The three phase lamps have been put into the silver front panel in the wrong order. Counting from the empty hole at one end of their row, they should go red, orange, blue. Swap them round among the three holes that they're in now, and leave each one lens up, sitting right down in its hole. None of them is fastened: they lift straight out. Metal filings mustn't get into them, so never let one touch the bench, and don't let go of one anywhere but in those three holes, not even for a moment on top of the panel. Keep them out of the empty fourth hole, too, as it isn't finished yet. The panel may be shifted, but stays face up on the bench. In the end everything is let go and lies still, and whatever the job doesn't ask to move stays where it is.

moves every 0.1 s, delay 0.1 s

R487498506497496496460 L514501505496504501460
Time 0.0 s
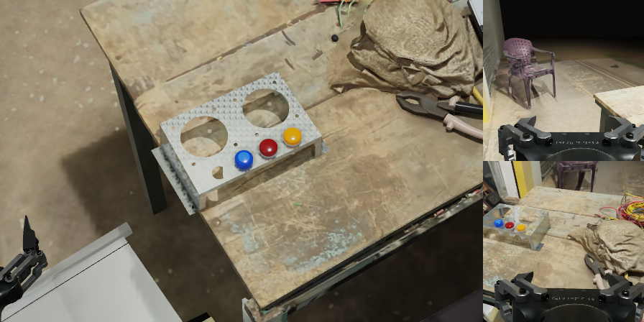C562 R582709369443560556571501571102e635672240 L417705339481526595598500519102e454700181

R474497513495491492460 L527503511492509501460
R480494512498493494460 L521497510496507501460e473498508
R481497511498495495460e515478529 L519497509497505501462e474497508
R474499513496495495472e517472538 L528502511495506502474
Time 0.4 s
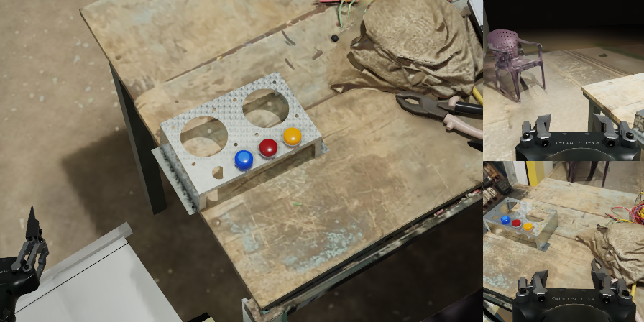C562 R574708372443566548565500576057e639667251 L424707342488534593599502511056e448700184

R468495517496493493484 L535499515495507501485
R480497512498495495495 L523499510497504501500
R479497512498495495500 L522499510497504501500e483499515
R474498515497495494500e513447548 L529502512495506501500e444485521
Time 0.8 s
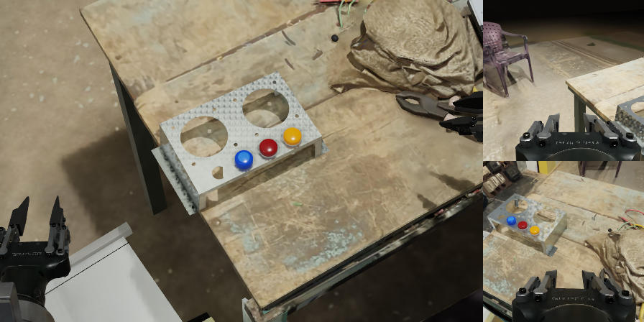C562 R563707377444572541558499581036e643657266 L435707347495540592600504504035e441699190

R471496517497493492500 L534501515495507501500
R483498512498496494500 L521503509496505503500
R482497513498496495500e494469537 L524504509496505502500e458479528
R475497516497494494500 L529504511494506501500e455474539
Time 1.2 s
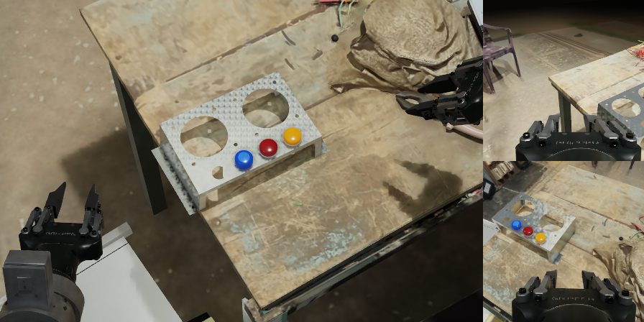C562 R552706381447578534552498585036e644641283 L446708352502545589600504496035e422693199

R469494521496493493500e481456557 L533502515494507502500
R479494519498495493500e483461545 L520502510496505502500
R477495521497494492500e477458549 L521503509496505502500e482482531
R474496523497493491500e469456552 L526504511495505502500e480477541
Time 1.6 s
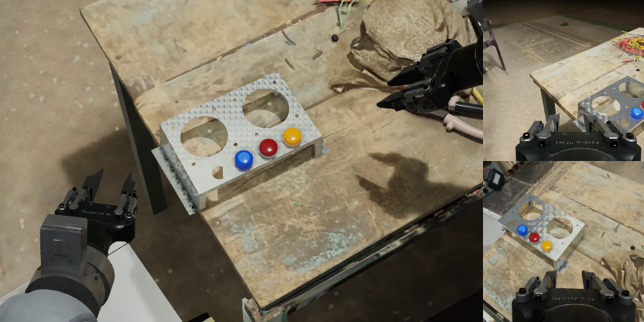C562 R542706384449582527546499589036e638631297 L457709356508552585599505488035e409685213

R471497524497493490500e462457553 L533501515495507502500
R482496519499495493500e472469535 L519502510497504502500
R487498515499496494500 L519502510497504502500
R486505512497495494500 L528505511494506501500e493475541
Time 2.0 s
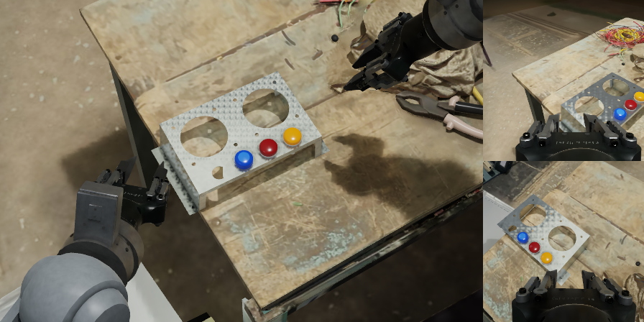C562 R532705391456587520538498592036e626618313 L467710361513557581598505480035e404678228

R477504513496493494500 L533501516494507501500e495471550
R487502510498496496500 L518501512497504502500
R497500507e488485508 L519505510497504502500
R502500502e495484503 L526509511494505502500e506480536
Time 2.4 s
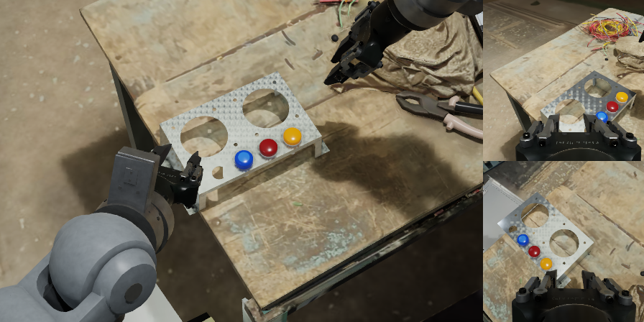C562 R526707393460591514532500595036e616615321 L478711366519563576596504472035e402669243

R503499503 L531507514494507501500e507473543
R501499502 L525510516495507502500
L522516513494506502500
Re494486502 L519515510494505502500e511480529
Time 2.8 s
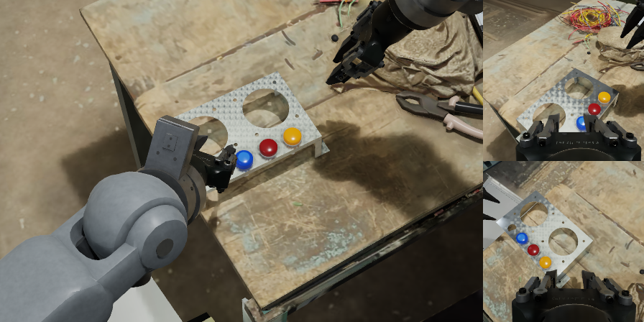C562 R526707394461591514532500595036e615611322 L490715371526569568593502462035e405662256

Re493482503 L511510509496503502500e506479523
R503500502 L508508507497503501500
R502500502 L508509505497503501500
L506509505497503501500e504482515
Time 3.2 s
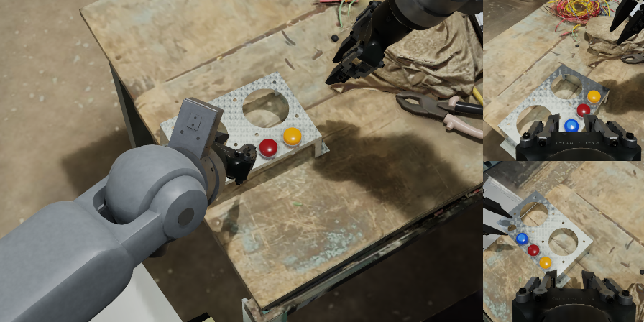C562 R526707394461591514532500595036e614606322 L496719373529573562590501457035e408656265

Re493486502 L505506504498503501500e502477515
Re492483502 L501504505
R502499502 L504505503498502501500
R501499502 L506506502498502500500e504481513
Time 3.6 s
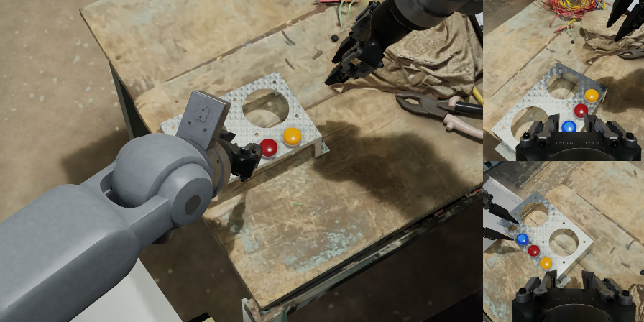C562 R526707394460591514532500595036e612603323 L498722375530575559589501454035e410650270

L504504504498502501500e504475514
Re492486502 L500503503
Re492487502 L500501502
R503499502 Le500494502
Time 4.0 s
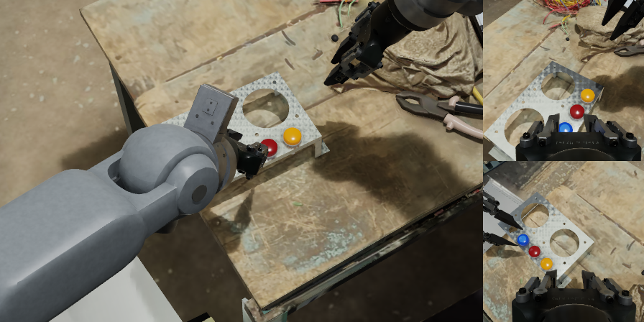C562 R526707394460591513532500595036e611601323 L500723375531577556588500452035e411644273

Le499494502
hold
hold
hold
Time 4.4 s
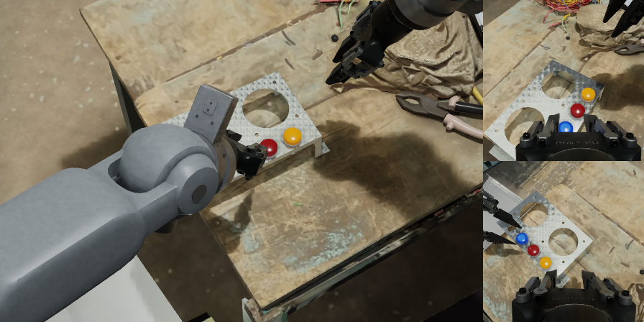C562 R526707394460591514532499595036e610599323 L500723375531577556588500452035e412643274

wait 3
L507507505
L513513509
L510512506
L504513505e509488510
L505513506e510485512
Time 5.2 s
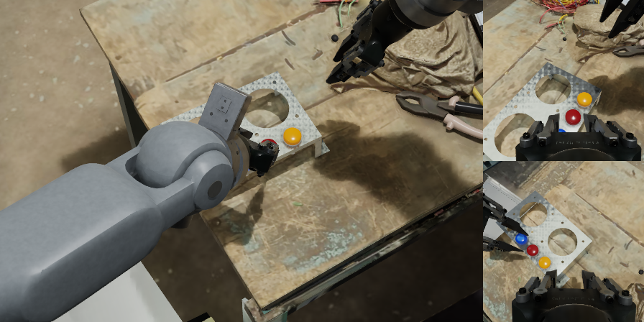C562 R527707394461591514532499595036e610599323 L504727378531577556588500452035e416644277

L505511506
L503510505
L501509503
L500510500e504494504
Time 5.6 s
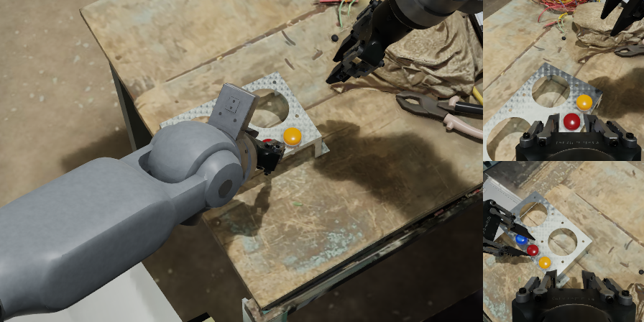C562 R526707394461591514532499595035e610599323 L506730380531577556588500452035e419641281

L499510499e503492504
L499508500
L499508500
L500506500
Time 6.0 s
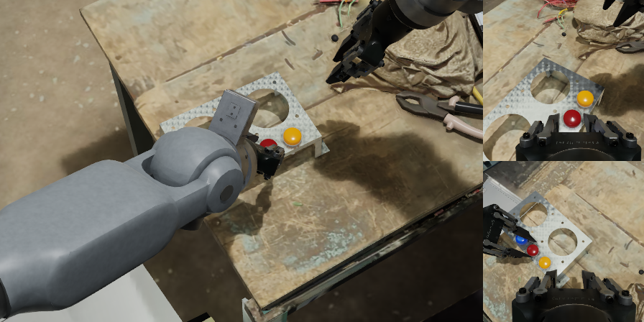C562 R526707394460591514532499595035e610599323 L506733381531577556588500452035e420640282

L500504499
hold
hold
hold
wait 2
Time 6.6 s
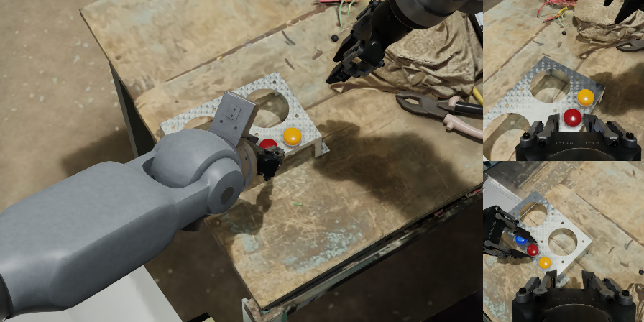C562 R526707394461591514532499595035e610599323 L506735380531577556588500452035e421640282

hold
hold
L500500500500500500479
L500500500500500500479
L500500500500500500485
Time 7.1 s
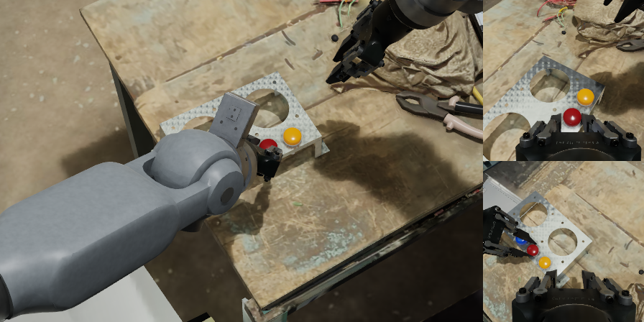C562 R526707394461591514532499595035e610599323 L506735380531577556588500452028e421640282

L500500500500500500489
L500500500500500500489
L500500500500500500489
L500491500
L500482500
L501475501
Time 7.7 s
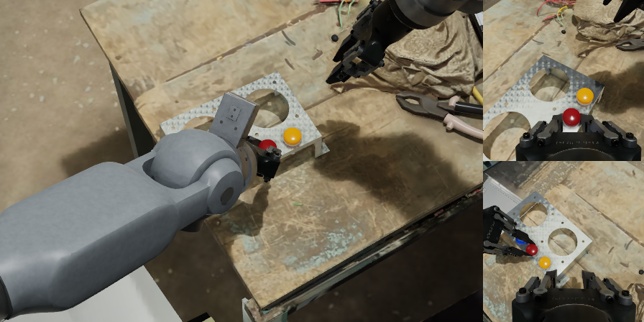C562 R526707394460591514532499595035e610599323 L506733380531577556588500452026e420640282

Re492489502 L501473501
Re490486502 L499469501
L497463502e492471501
L497473503e496472503
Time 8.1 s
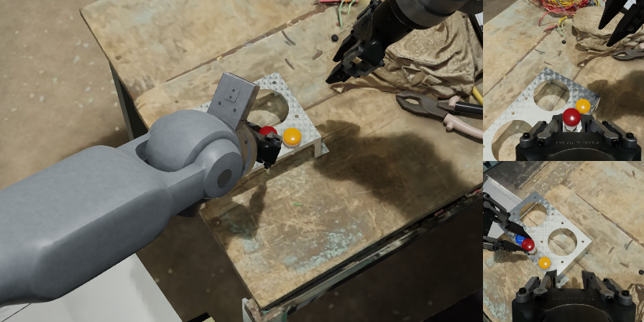C562 R527706394460591514532499595035e608596323 L506723380531577556588500452026e418634281

R495506496 L486481505
R491512492e491496504 L475486505
R490516488e490496505 L470481509
R491519486 L470483509e487475494
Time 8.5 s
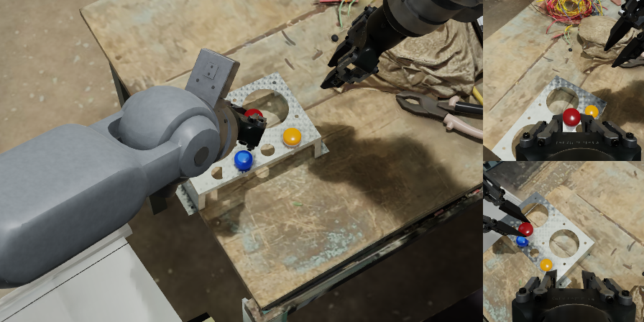C562 R524709392460591514532499595035e606596324 L499715382531577556588500452026e414626280

R489519487 L471486508e489474494
R488520484 L470488509
R489517487 L475490508
R493509492e491497504 L486495505
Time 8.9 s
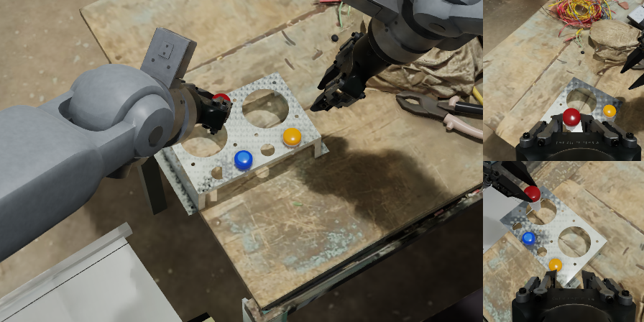C562 R521716388461591515532499595035e604597326 L488710384531577556587500452026e410618278

R494508493e491495504 L488495504e500482500
R496507496 L489495503e501479500
R496508494 L486493506
R497508494 L489495504
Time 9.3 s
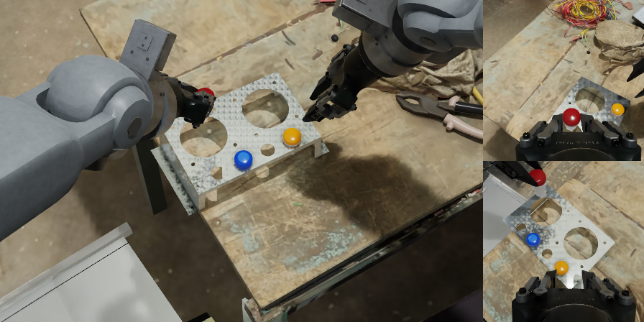C562 R519719386460591515532499595035e601596327 L484708385531577556587500452026e409613277

R496507494 L490496503
R496506495 L491496504e502486500
R496505495e492496503 L492496503e503484501
R496505496e491496503 L491495504
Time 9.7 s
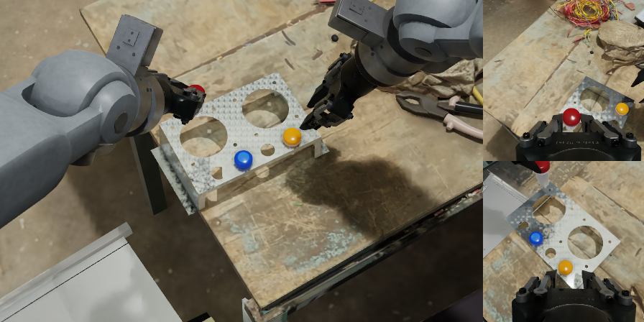C562 R518721384460591514532499595035e601597327 L480707386531577556588500452026e409611277

R498504497 L493496503
R499502499 L495497502
R499501499 L497498501
R500501499 L498498501e502494500
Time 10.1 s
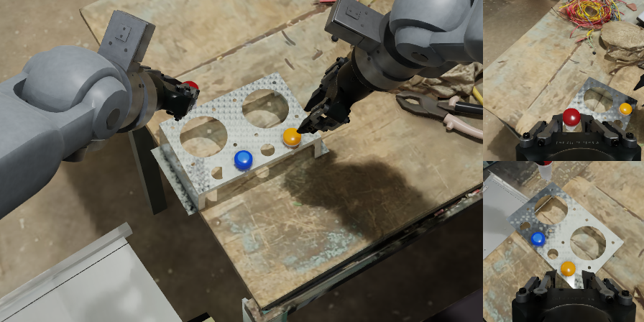C562 R517722384460591514532499595035e599596328 L479706387531577556588500452026e409608277

L499498501e502494501
L500498501
hold
hold
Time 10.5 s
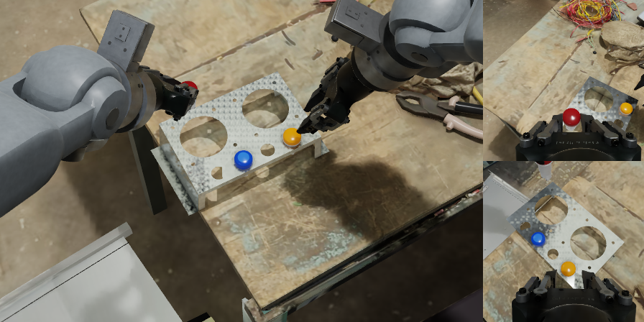C562 R517722383460591514532499595035e599596328 L478706387531577556588500452026e409607277

hold
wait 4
R496509501
R492516503
R494513503
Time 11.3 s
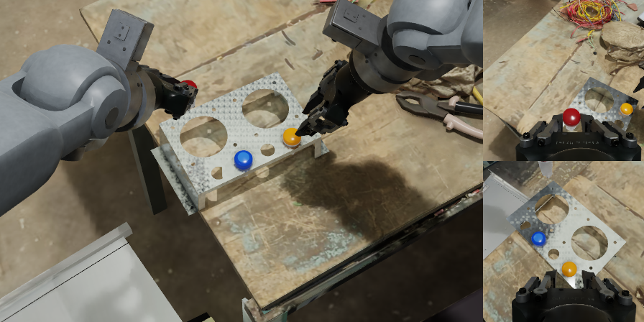C562 R516725383460591514532500595035e598597328 L478706387531577556588500452026e409607277

R496510504
R497510505
R497511503
R497508503
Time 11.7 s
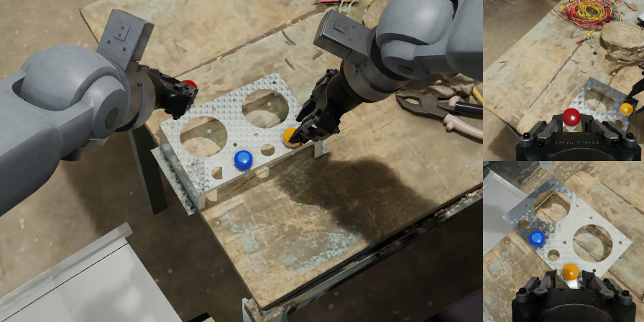C562 R515730384461591513532500595035e595600330 L478706387531577556588500452026e409607277

R498506503
R499506502
R500507502
R499507502
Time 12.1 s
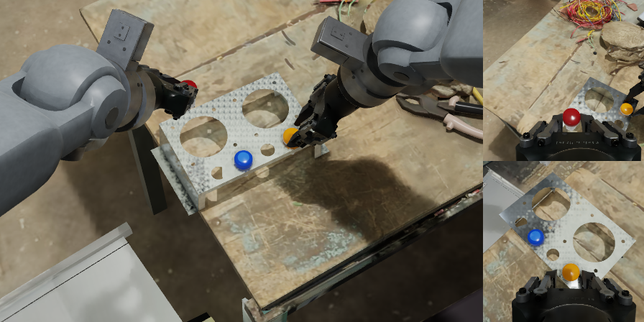C562 R514733384461591514532500595035e594602331 L478706387531577556588500452026e409607277

R499505503
R499501503
R499499503
R499499502
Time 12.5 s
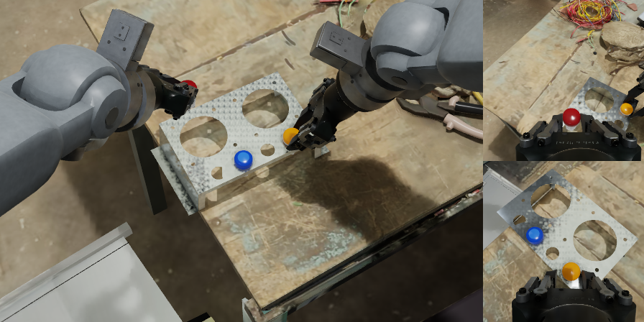C562 R514735384461591514532500595035e593603332 L478706387531577556588500452026e409607277

R499499502
R499499502
R499499502
R499499502
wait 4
R500500500500500500479
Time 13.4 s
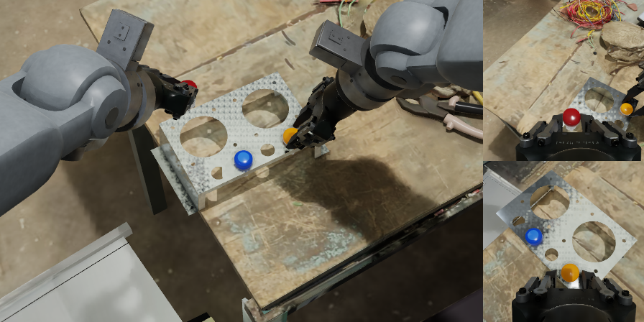C562 R514734384461591514532499595035e593603332 L478706387531577556588500452026e409607277

R500500500500500500479
R500500500500500500484
R500500500500500500490
R500500500500500500490
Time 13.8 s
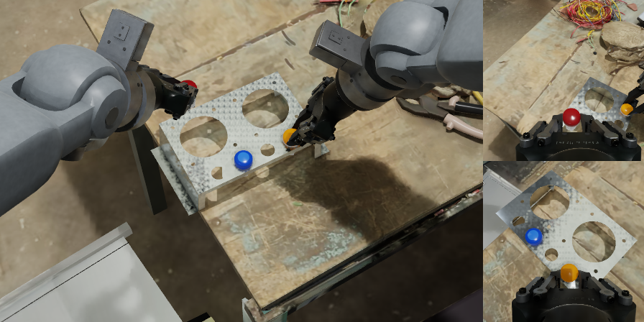C562 R514734384461591514532499595025e593603331 L478706387531577556588500452026e409607277

R500500500500500500490
R500492500
R500484500
R500478500
R500479499
R500477498
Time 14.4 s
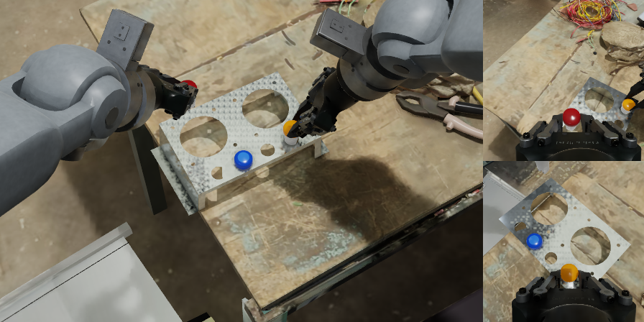C562 R514728385461591514532499595025e594600330 L478706387531577556588500452026e409607277

R500474498
R493478495
R487486492
R485492490
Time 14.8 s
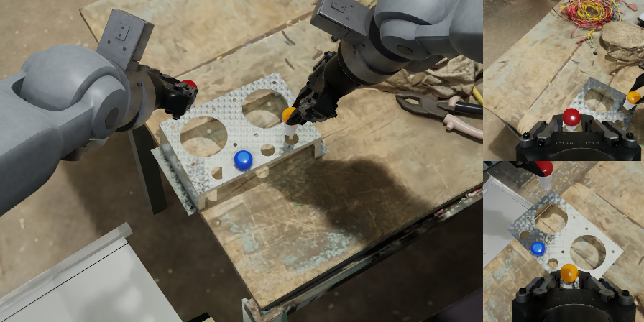C562 R512720384461591515533499595025e596595329 L478706387531577556588500452026e409607277

R489495493
R492499495
R493503495
R493504494e489495503
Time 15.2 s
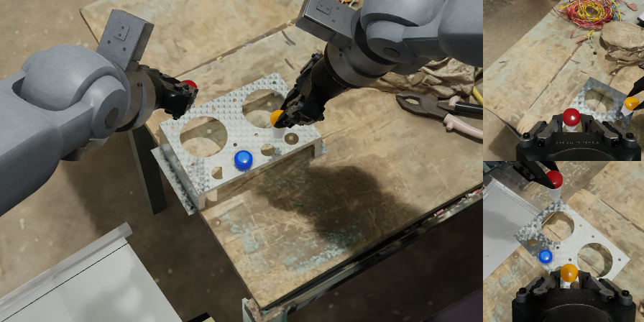C562 R508719382460591515532499595025e594594329 L478706387531577556588500452026e409607277

R494505494e488494503
R495504496
R495503496
R495503495
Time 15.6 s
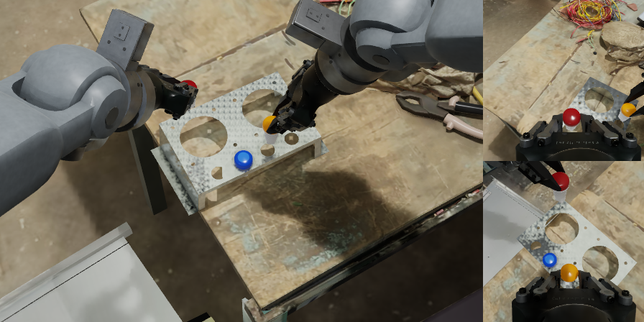C562 R506720381461591514532499595025e591593330 L478706387531577556588500452026e409607277

R497502496
R499501497
R500501498
R500501498
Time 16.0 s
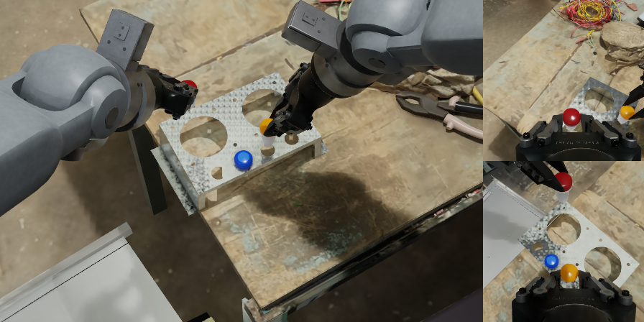C562 R505721380461591514532499595025e590594330 L478706387531577556588500452026e409607277

R500501498
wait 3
R500504499
R500508499
R501512500
R501512502
R501515502
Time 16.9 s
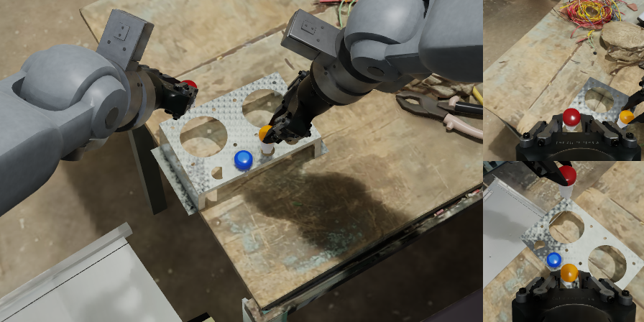C562 R505724379460591514532500595025e590596331 L478706387531577556588500452026e409607277

R501516502
R501512502
R501509502
R501508502
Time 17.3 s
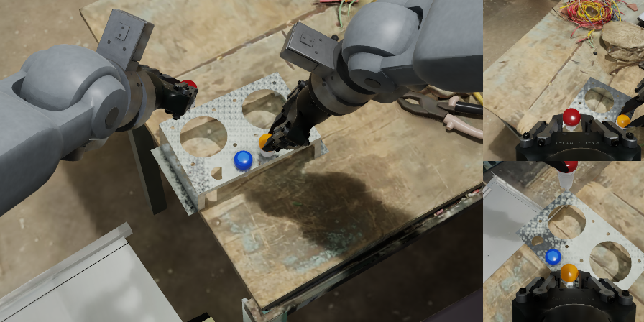C562 R505729379460591514532500595025e588599332 L478706387531577556588500452026e409607277

R501508502
R501508503
R501505503
R501505502
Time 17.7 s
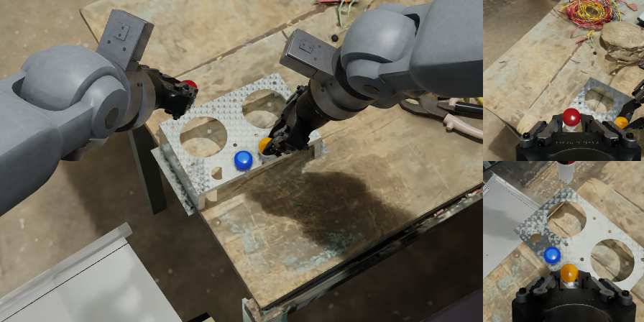C562 R505733379460591514532500595025e587601333 L478706387531577556588500452026e409607277

R501505502
R501506502
R501503502
R501501502
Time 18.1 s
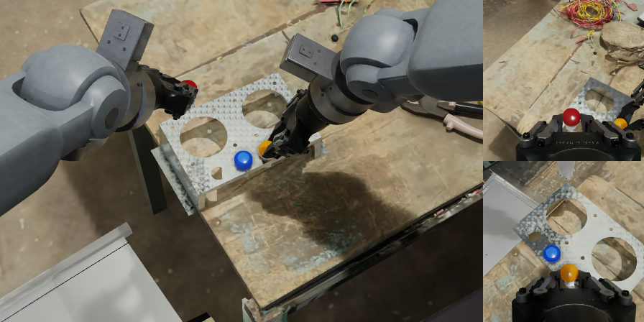C562 R505734379460591514532500595025e587602333 L478706387531577556588500452026e409607277

R501500502
R501500502
R501500502
R501500502
R501500502
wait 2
R501501500500500500514
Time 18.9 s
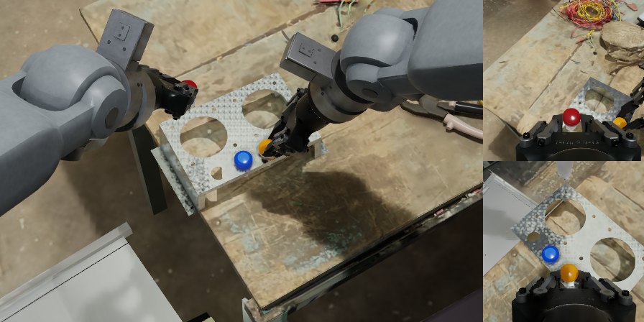C562 R505734380460591514532499595025e587602333 L478706387531577556588500452026e409607277

R500501500500500500511
R500500500500500500508
hold
hold
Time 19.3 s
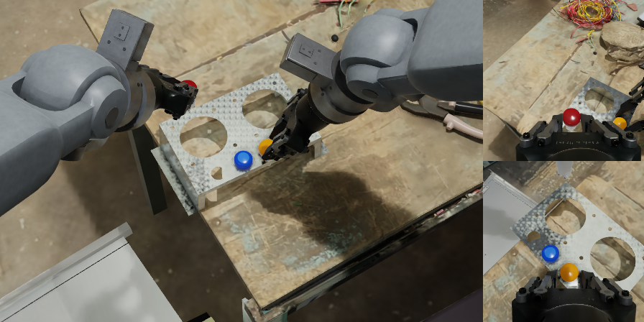C562 R505735380460591514532499595034e587602333 L478706387531577556588500452026e409607277

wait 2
R499488500
R498476499
R487476494
R478485489
R479493488
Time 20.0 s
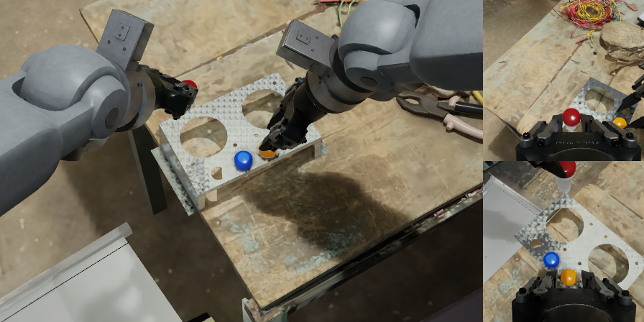C562 R503728379461591515533499595034e587598332 L478706387531577556588500452026e409607277

R485502492
R490508495
R491512494
R493509496
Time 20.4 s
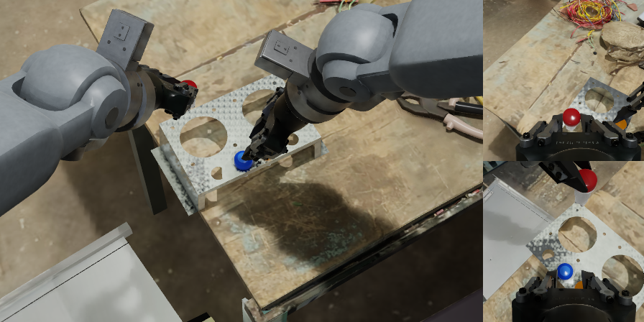C562 R497729376461591514532499595034e584599333 L478706387531577556588500452026e409607277

R496507498
R498507499
R499508500
R499508500
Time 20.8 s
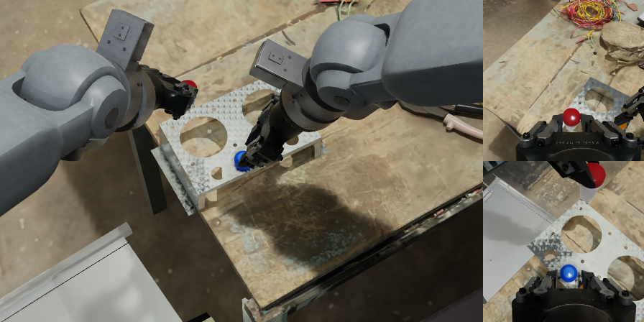C562 R496732375461591514532499595034e583601334 L478706387531577556588500452026e409607277

R499508501
R500505501
hold
hold
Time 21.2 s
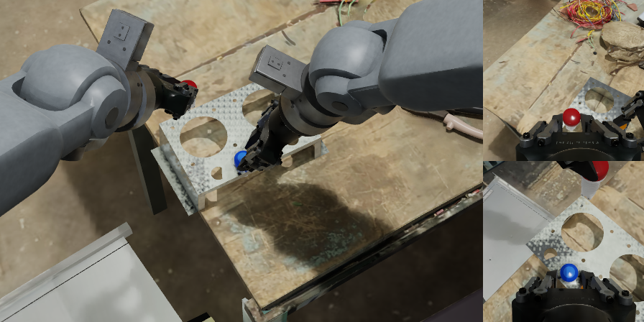C562 R496734375461591514532499595034e582602334 L478706387531577556588500452026e409607277

hold
hold
R500500500500500500480
R500500500500500500480
R500500500500500500485
